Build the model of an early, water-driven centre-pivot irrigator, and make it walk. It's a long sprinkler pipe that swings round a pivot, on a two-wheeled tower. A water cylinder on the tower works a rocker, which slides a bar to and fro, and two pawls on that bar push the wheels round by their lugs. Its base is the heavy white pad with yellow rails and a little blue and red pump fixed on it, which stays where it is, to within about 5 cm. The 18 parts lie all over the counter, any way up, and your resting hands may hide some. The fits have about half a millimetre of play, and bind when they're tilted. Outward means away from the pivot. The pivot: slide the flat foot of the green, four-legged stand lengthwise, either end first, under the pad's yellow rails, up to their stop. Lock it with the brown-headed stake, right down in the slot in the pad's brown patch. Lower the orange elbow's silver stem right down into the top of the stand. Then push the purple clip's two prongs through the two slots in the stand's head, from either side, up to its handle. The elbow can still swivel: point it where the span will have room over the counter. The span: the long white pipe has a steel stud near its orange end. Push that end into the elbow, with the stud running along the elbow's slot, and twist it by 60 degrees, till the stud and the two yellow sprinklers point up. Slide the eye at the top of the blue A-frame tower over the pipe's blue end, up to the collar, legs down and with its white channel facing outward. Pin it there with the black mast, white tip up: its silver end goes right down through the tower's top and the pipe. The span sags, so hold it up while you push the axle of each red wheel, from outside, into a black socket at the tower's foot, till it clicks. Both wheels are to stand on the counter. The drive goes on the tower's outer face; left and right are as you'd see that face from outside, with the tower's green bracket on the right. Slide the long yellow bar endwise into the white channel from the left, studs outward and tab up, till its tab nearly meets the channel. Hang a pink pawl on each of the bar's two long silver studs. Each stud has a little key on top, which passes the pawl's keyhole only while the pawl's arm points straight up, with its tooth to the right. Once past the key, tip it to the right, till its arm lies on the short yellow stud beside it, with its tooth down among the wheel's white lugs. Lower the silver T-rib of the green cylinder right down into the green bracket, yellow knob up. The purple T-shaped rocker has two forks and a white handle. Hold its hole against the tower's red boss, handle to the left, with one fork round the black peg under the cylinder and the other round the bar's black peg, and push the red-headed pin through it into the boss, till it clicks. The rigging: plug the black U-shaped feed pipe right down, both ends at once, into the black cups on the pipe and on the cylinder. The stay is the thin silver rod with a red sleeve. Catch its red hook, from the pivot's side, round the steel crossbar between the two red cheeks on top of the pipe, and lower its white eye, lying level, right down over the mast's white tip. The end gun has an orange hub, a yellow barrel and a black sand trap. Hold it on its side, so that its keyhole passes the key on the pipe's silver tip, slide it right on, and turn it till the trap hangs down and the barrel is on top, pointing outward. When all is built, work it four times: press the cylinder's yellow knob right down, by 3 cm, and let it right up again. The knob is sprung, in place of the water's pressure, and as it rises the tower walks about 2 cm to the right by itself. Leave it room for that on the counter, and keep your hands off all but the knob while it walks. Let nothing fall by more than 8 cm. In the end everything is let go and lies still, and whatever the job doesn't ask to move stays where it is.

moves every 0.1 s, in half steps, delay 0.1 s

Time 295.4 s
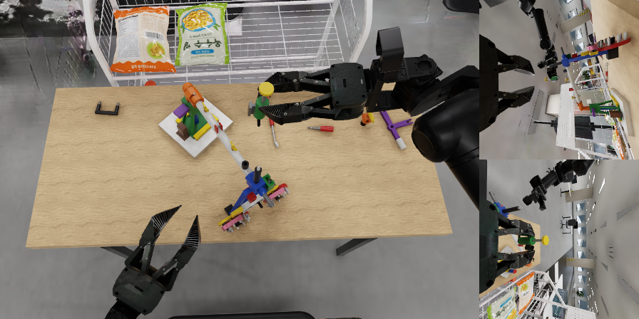C568 R509636334401517500499499600035e608628256 L480651288552467579415481548030e412642172

R520514469500482498490 L463490478499504522500
R514510467500482498490 L463488484493504518500e453436485
R517510439502470498490 L449484479486508527500e429400486
R512510463500482498490 L465486484491506520500
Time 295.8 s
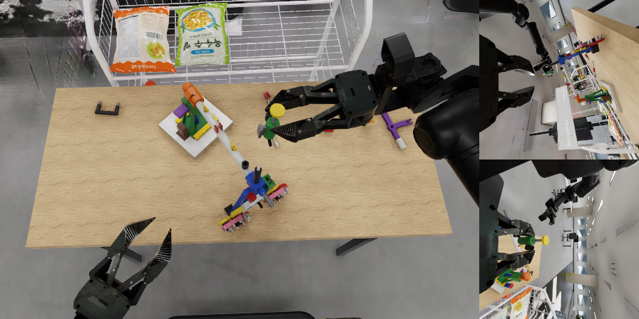C568 R513637322404517478477498597035e608627257 L467650282560484578422465553030e404627163

R510514463500480496490 L467484486489508519500
R517520443504470494490 L449480485482510527500
R511542453504466492490 L441470487482512533500
R508560468505466490490 L441472487482510533500
